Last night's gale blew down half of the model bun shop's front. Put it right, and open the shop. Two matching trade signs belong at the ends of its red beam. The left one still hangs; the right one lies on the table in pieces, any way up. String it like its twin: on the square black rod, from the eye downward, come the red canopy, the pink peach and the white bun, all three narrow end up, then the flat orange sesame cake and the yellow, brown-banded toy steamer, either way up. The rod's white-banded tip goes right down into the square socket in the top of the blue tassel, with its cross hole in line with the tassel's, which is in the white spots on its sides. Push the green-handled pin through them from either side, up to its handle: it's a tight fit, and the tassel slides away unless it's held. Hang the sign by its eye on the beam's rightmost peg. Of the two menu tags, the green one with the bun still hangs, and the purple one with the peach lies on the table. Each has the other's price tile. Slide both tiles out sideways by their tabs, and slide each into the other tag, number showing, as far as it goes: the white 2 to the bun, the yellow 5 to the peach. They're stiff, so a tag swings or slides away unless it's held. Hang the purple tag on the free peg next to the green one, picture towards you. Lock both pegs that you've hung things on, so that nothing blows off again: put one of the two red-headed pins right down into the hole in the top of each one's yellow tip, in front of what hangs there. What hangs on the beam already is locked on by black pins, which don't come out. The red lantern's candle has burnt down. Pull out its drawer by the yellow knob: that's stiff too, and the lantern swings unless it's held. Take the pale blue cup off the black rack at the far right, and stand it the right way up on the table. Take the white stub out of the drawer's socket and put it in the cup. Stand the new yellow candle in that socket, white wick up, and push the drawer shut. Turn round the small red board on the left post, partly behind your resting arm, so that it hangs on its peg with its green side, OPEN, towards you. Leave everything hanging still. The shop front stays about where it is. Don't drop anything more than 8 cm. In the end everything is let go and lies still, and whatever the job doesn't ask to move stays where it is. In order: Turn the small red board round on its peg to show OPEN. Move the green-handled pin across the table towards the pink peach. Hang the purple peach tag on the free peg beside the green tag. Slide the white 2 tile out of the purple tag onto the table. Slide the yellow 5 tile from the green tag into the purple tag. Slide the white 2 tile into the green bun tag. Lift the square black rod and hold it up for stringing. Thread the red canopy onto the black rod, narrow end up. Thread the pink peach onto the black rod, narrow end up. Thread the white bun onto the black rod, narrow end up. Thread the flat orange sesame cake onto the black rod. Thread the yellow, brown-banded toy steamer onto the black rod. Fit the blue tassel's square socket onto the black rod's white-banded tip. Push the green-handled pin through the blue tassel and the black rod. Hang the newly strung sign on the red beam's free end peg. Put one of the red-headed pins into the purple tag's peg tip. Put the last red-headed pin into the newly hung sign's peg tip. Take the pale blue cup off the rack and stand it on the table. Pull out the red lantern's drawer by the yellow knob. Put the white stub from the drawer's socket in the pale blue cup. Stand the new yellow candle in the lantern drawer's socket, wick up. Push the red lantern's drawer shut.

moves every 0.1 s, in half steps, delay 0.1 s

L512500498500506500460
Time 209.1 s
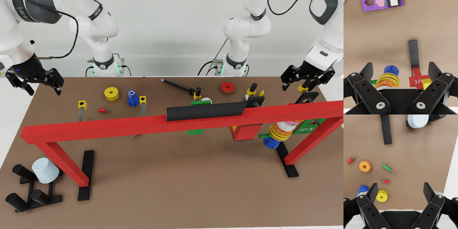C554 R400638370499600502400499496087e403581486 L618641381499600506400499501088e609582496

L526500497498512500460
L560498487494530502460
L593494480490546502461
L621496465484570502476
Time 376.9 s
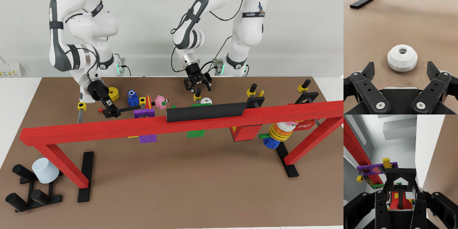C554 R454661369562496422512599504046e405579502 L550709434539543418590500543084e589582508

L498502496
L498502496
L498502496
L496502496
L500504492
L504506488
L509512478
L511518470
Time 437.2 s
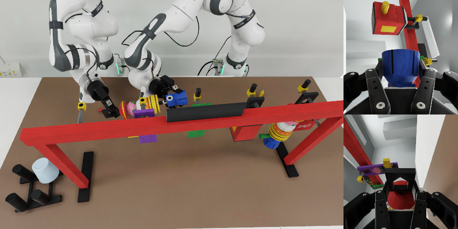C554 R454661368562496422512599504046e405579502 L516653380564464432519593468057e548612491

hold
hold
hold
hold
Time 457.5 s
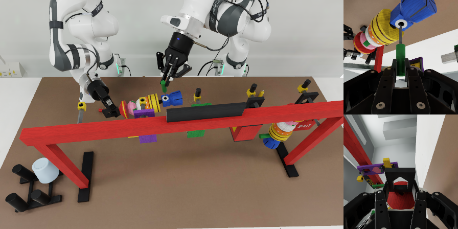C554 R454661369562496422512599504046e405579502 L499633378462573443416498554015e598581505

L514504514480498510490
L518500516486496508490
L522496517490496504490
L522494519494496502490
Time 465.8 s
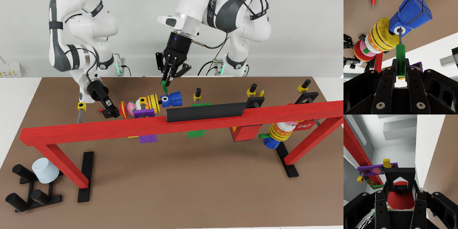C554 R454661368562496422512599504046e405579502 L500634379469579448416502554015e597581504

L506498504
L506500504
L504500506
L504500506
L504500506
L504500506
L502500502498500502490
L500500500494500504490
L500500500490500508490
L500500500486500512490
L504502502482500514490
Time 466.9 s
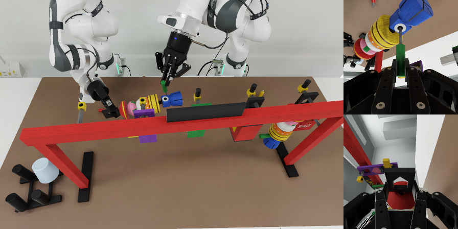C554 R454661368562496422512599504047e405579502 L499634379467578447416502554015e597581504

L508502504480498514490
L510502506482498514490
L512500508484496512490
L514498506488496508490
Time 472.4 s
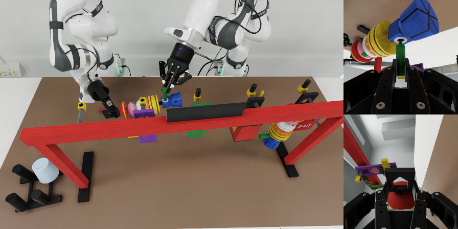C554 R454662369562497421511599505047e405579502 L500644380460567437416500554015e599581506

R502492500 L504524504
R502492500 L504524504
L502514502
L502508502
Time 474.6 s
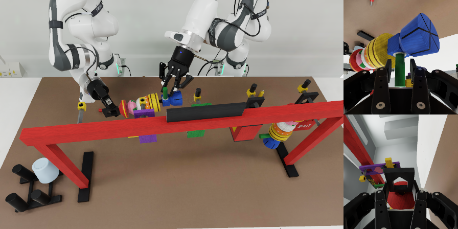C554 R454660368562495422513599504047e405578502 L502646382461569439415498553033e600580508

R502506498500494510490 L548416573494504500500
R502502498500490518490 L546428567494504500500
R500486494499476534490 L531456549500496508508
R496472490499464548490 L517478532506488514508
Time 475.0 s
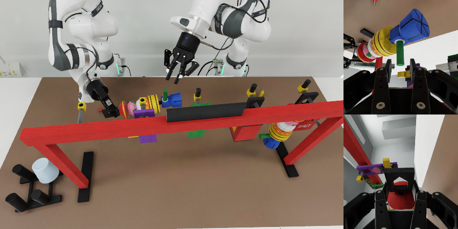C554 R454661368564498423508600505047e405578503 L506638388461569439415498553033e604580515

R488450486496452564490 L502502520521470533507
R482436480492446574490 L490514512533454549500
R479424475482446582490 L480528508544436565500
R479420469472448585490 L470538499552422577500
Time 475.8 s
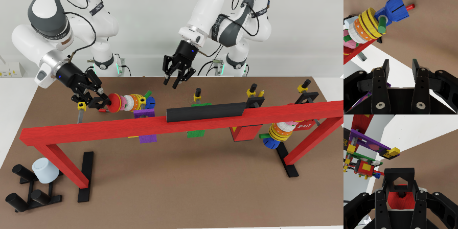C554 R447639363574544449439575474047e404578509 L503651392456572447422440483041e601580513

R481424470436512580490 L462544481564406584500
R481432476438524577490 L460542481566406582500
R482446480448532571490 L460542479568406580500
R484462482456534565490 L459540477570406578500
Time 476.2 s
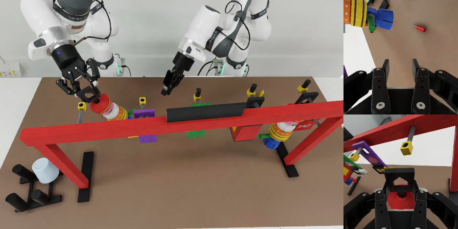C554 R444624356550548428414536464047e407579516 L499662391452573451471434430041e597581507

R487480474469530549490 L455546473570406576500
R489490464479526538490 L449552471570406576500
R491500456489514526490 L437572466562414568500
R493508448496508518490 L427590464555424559500
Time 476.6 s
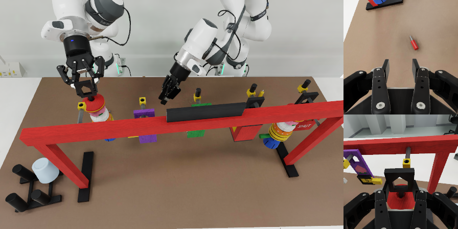C554 R443618354526543414403510476047e412579518 L495673391449573456531468411041e592583499

R495510450498502512490 L415614462539444545500
R501508450498498508490 L407630460525460533500
R505506454498496506490 L409626456511476522500
R509504458498496506490 L415616450504486514500
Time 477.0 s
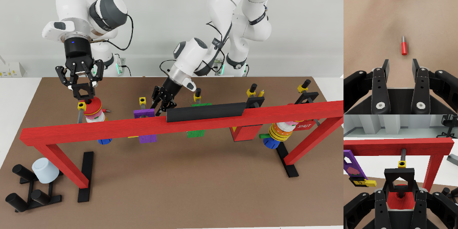C554 R442619352521543412402506480047e415580517 L486693390447573458558495419041e584590485

R507504464498496506490 L433580450500490512500
R507504466498496508490 L447548453496494510500
R507504468498496508490 L463508461494496508500
R507506468498496508490 L473480467492500506500
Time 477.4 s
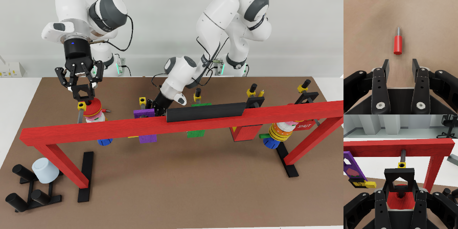C554 R442618351521543412402506480047e415579515 L478711387447574459562501422041e576601470

R505506470 L483466472490500506500
R505508476 L487462476490500504500
R502506486 L488466480490500504500
R502502496 L488466480490500504500
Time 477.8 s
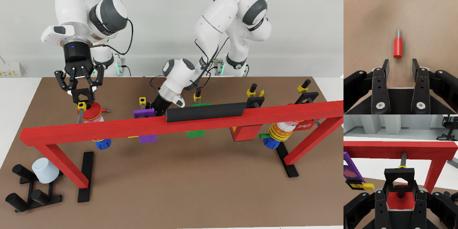C554 R442619347521543412402504478047e415579512 L476712386446573458563502422041e575603468

R502498504 L490472484492500504500
R500496508 L494482490
R500498510 L500492494
R498498510
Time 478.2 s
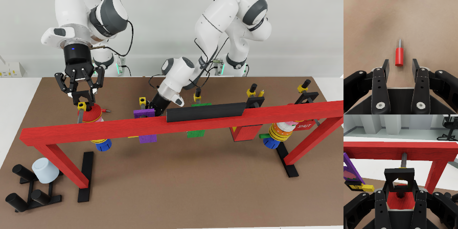C554 R443619346521543412402504478047e414579510 L475708384445570455563500422041e576603468

R498498510
R498498510 L500504502
R498498510 L498504502
R498498510 L498504502
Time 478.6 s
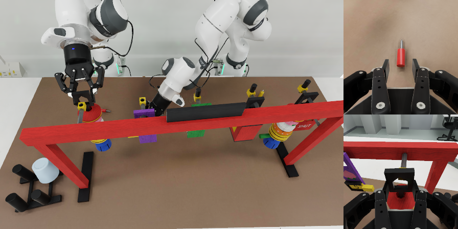C554 R443619346521543412403503478047e414579510 L475708383445570455563500422041e576603468

R498500508
R498502508
R498504508
R498506506
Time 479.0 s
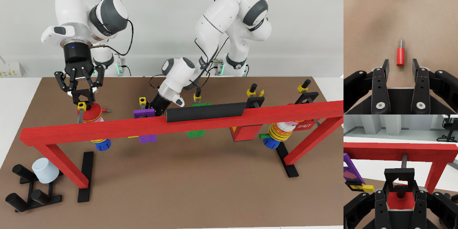C554 R443619346521543412403503478047e415579511 L475708383445570455563500422041e576603468

R498504504
hold
hold
hold
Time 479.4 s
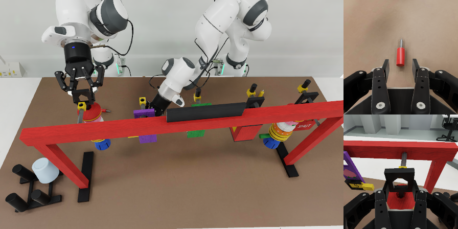C554 R443619347521543412402503478047e415579511 L475708384445570455563500422041e576603468

hold
R500500498 L494506496
R498498496 L490512492
R496496496 L480524484500498500500
R496496494 L473536475
R496496496 L473538471500496500500
R498496496 L473536471
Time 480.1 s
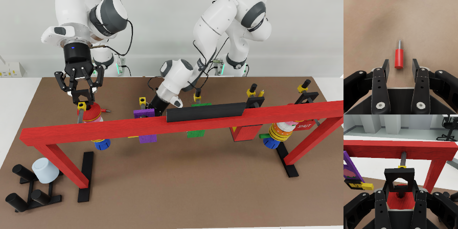C554 R442620347521543412402503478047e415579511 L472712382445571455563500422041e573606466

R500496494 L481526476
R500496492 L486516480
R500496488 L494510486
R500496484 L498506490
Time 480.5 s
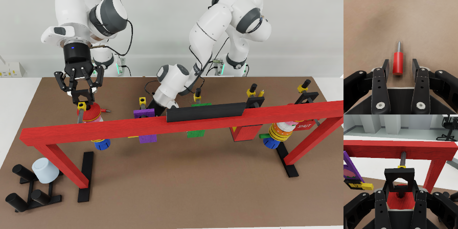C554 R442620347521543412402503478047e415579511 L470715380445570455563500423041e570610464

R502496482 L500504492
R505494478 L502502494
R505496476 L502500494
R507496474 L502500494
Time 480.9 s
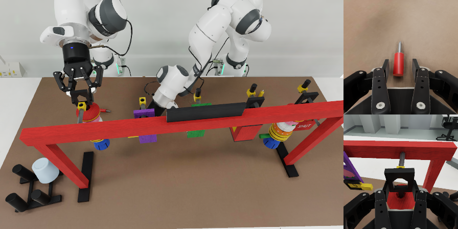C554 R441619347521543412402503478047e415579511 L469716380445570455564500423041e570611464

R509498472 L500500494500498498460
R511500470 L500502494500498498460
R511500466 L500502498500498500461
R511502464 L498502502502498500476
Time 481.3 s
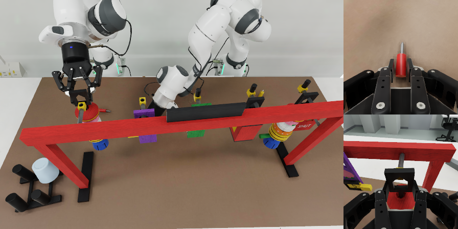C554 R441619346520543412402502478047e415579511 L469716379446570454564498423020e569611464

R511502462 L502504502504498500485
R513504460 L502502502502498500485
R513504462 L502492502502500500485
R513504462 L504482504
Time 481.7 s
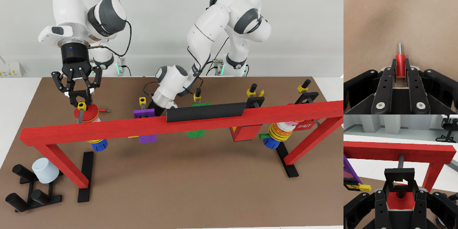C554 R441619345520544412402501478047e415579510 L469716379446570453565499424016e568611465

R513502466 L504458504498504496490
R511502468 L504434506494508494490
R511502470 L506392510482524482490
R511502472 L510356516471536471490
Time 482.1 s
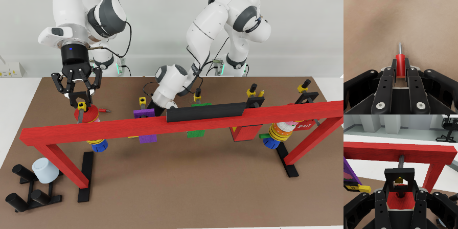C554 R441619344520544412402501478047e415579509 L469713377447570453563496423016e567609469

R511502474 L520324518457554455490
R506502480 L530306521445566443490
R502500486 L546308517440574431490
R500498496 L558316509438578424490
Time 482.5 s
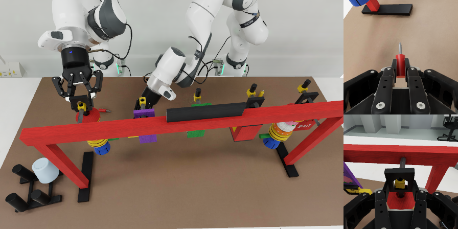C554 R443619341521544413403503478047e414579505 L466684376449569449531459414016e566598485

L564328498440578423490
R500498506 L562334488442580421490
R500498508 L557336477444580419490
R500500508 L549332467444580417490
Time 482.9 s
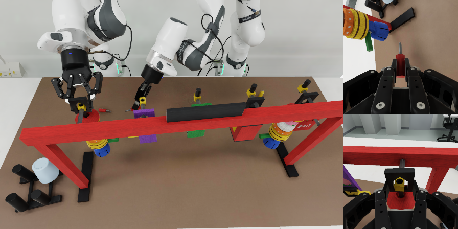C554 R443619340521543412403503478047e414579504 L472656373455571445476431431016e574590494

R498500508 L545330459446580417490
R498500508 L543330449446580415490
R498500508 L545332439448578415490
R498500508 L544332431448576415490
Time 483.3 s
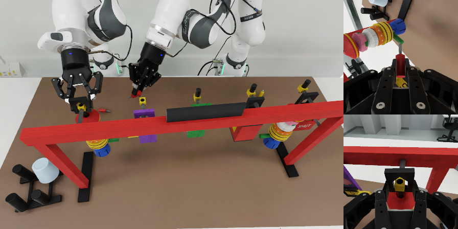C554 R443619340521543412403503478047e414579504 L476629367461572442427438473016e579588493

R498500508 L542336421450574415490
R498500508 L538340407452570415490
R498500508 L532368399456562421490
R498500508 L523392395462554429490
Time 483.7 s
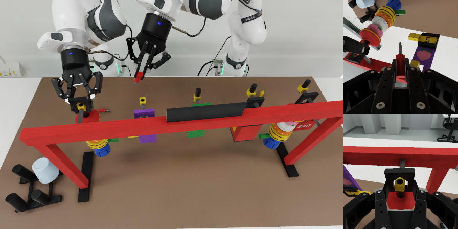C554 R443619340521543412403503478047e414579504 L482606360466572440407467514016e578590489

R498502506 L512444408471540445490
R498502506 L508484422479528459490
L505522444489516476490
L509542464494508488490
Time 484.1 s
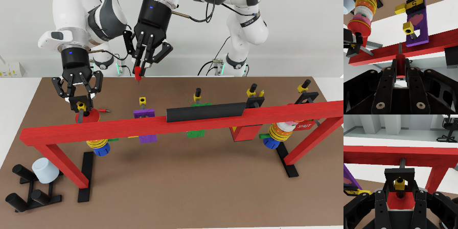C554 R443619341521543412402503478047e414579505 L483596350471571436407496537016e570598479

L515538478498502494490
L518526486
L522516491
L522510493
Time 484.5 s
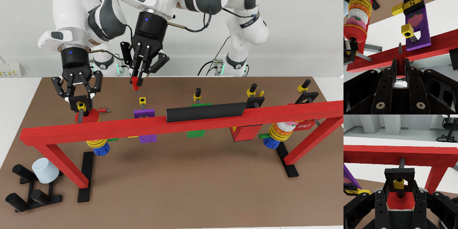C554 R442619341521543412402503478047e414579505 L482601347472571436408500539016e569601477

R504500498 L524506495
R504500498 L524504497
L524502497
L524502497
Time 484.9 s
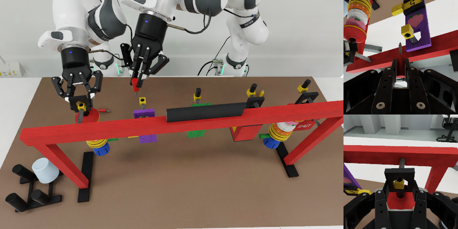C554 R442619341521543412402503478047e414579505 L482602347472571435408500539016e569600477

L524504499
L522506499
L516506500
L508506502
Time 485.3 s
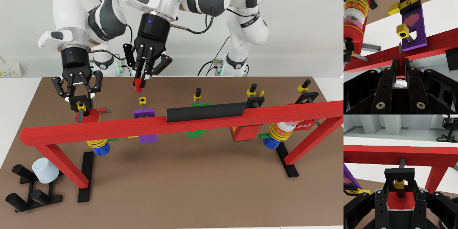C554 R442619341521543412402503478047e414579505 L484602346473571435408500539016e570599478

L502504502
hold
hold
L498500496
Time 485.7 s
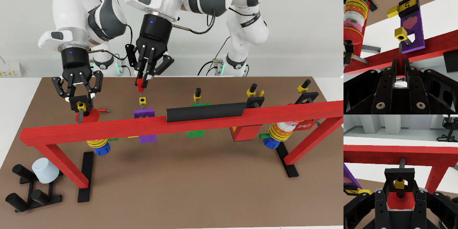C554 R442619341521543412402503478047e414579505 L485602347473571435408501539016e571598479

L498498496
L498498496
L498498496
L498498496
L498498496
L498498496
L498498496
L498498496
L498498496
R500502496 L498502498
R502502492 L498504500
R502502486 L498510498
R502502480 L498514498
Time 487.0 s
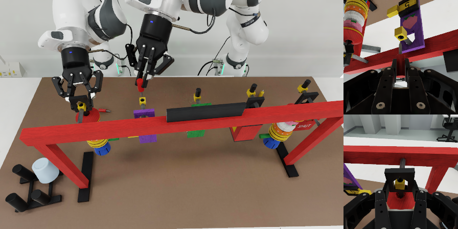C554 R443619341521543412402503478047e414579505 L485602347473571435408501539016e571598479

R503504474 L498518496
R503504468 L500520496
R503506458 L500522498
R503504452 L500522500
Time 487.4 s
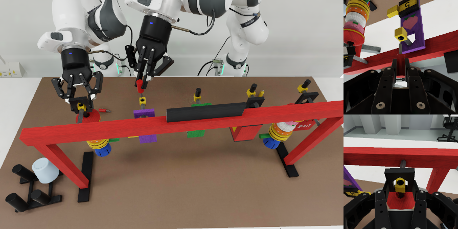C554 R443619339521543412402504478047e414579503 L485603346473571435408501539016e571598479

R503504452 L500522502
R503502454 L502520504
R503502466 L502518504
R503500476 L502516506
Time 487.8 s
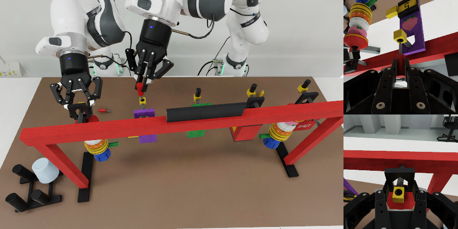C554 R443619334521544413402503478047e413579499 L485605346473571435408501540016e571598479

R502504486 L502514508
R502508490 L502512508
R502516492 L502510510
R502524492 L502510510
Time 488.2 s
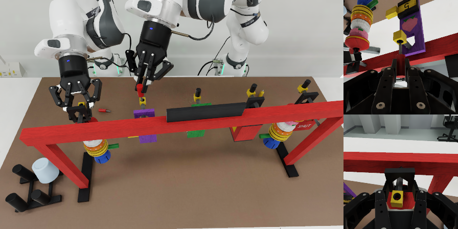C554 R443619333521544413402504478047e413580497 L485606345473571435408501540016e571598479

R502526492 L502510510
R502526494 L502510510
R504524496 L502510510
R506520498 L502510510
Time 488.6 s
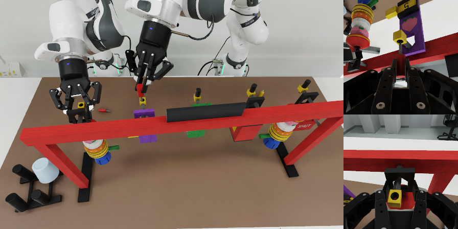C554 R443622332521544413402505479047e412580495 L485606345473570434408501540016e571598479

R506516500 L502510510
R504512500 L502508508
R504510502496498504528 L502504504
R504510502496498504528 L500496500
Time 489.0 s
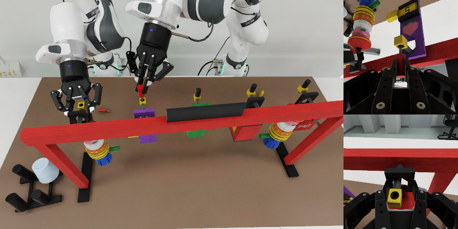C554 R443623332521544413402505479047e412580495 L485608346473571435408501539016e572597480

R502510502496498504528 L500490500
R502512502498500504520 L500488500
R498520502502500502506 L500488500
R498522502 L500490500
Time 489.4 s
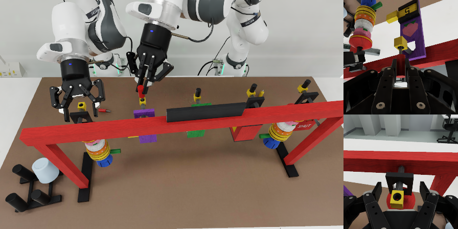C554 R444621332521542412402503478075e412580495 L485608346473571435408501539016e572597480

R498512506 L498494500
R498500512
R495486528
R491476544
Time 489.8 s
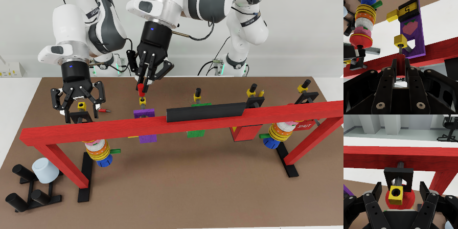C554 R443624332521543412402503478075e412580495 L485607347473571435408500539016e572597481

R484468566502500498500
R480462586
R475484603512502482500
R471508617519504466500
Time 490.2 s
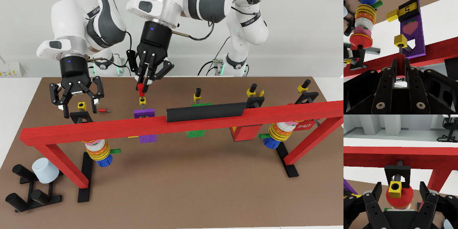C554 R442621337522543412402505479075e412579500 L485607347473571435408500539016e572597481

R465552625533506443465
R461584629542508425465
R459608631552512411467
R459618631558514405485
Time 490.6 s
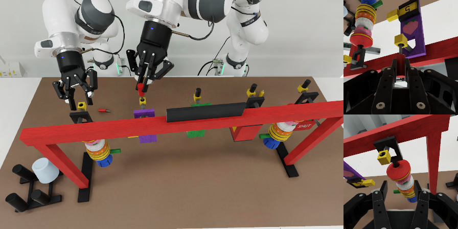C554 R436631351530549418407535487047e410579511 L485606347473571435408500539016e572597481

R463622631566518404500
R467620631572520402500
R469618631578524404500
R469616629582526408500
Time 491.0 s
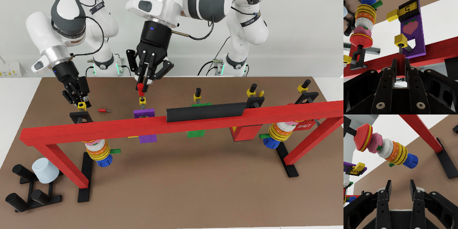C554 R429654367548557434433573514039e406579517 L485606347473571435408501539016e572597480

R465614627586528414500
R465614623590528420500
R463618619598528428500
R461628615604526434500
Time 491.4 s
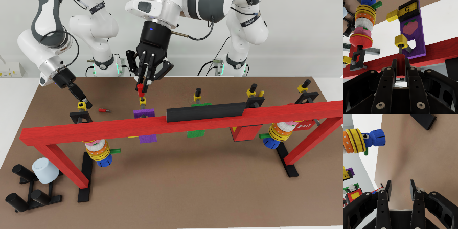C554 R423674385565558450471579554039e403579516 L485607347473571435408501539016e572597480

R457634609609526441500
R455640607613526445500
R458630597607522455500
R462618587599518460500
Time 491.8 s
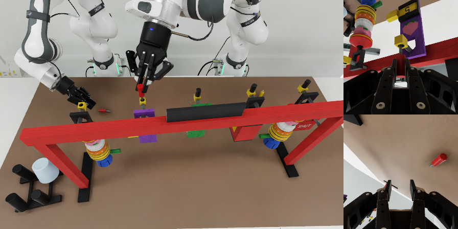C554 R417694402576558471501544590039e399579505 L485607347473571435408501539016e572597480

R471584561579512470500
R475556543561508477500
R483524524538504485500
R490502514522500491500
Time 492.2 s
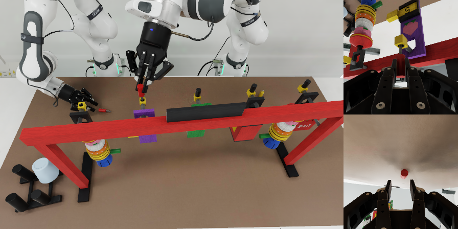C554 R413710411582555485513508599039e395581489 L485607347473571435408501539016e572597480

R492486508514498492500
R494480508510498494500
R494478508508498494500
R494480508508498494500
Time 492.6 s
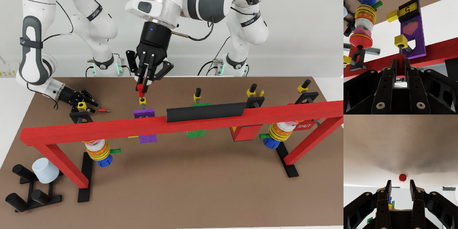C554 R413711412583555487513503599039e394582486 L485607347473571435408501539016e572597480

R494484506506498496500
R494488504
R498494502
hold
